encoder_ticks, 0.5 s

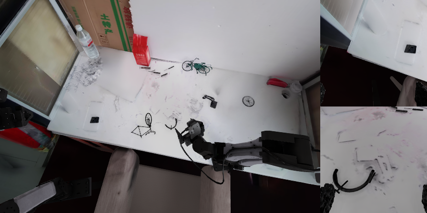R joints 69 79 5 42 42 20, 204 -195 58, 86 34 -38, 38 -92 4, 94. L joints 12 77 98 -85 7 11, 270 438 305, 45 -3 -89, -2 -100 2, 94. Camera -2 -37 854, 38 -6 -92, -16 -99 0
2838,2948,2108,2528,2531,2281,94,2189,2920,3160,1083,2130,2176,94

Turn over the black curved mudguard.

2841,2922,2125,2508,2478,2263,94,2189,2920,3160,1083,2130,2176,94
